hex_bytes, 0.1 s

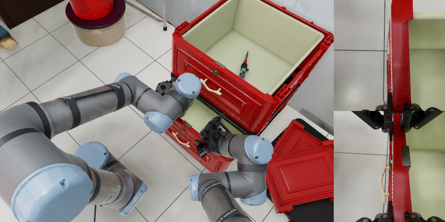R 124 913 405, -43 79 44, 67 -4 74, 15. L 21 912 502, -13 97 18, 68 -4 73, 15. Camera 1119, 0 86 51, 100 0 0

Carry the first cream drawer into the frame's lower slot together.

7FF80C802800800800FEB800809802800800800FFE
